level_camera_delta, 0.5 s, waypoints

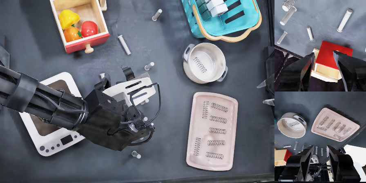R 440 540 60, -44 88 -15, 32 0 -95, 32. L 86 614 109, 7 80 60, -85 36 -37, 34. Camera 715, 22 97 10, 98 -22 0

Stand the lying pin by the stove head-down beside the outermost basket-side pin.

R500500500 L487533471500532540501
